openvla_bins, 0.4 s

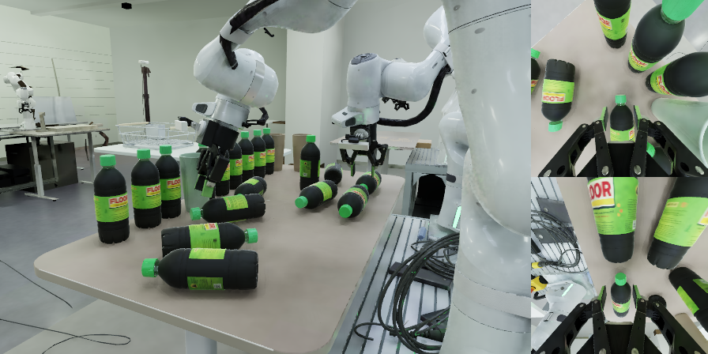R 301 -13 1109, 11 89 43, -89 -10 44, 56. L -154 31 880, -34 94 5, -43 -21 88, 56. Camera 315, 1 -98 -22

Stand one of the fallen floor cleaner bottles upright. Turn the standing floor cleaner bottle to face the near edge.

130 156 143 128 128 128 164 117 161 130 128 128 128 164
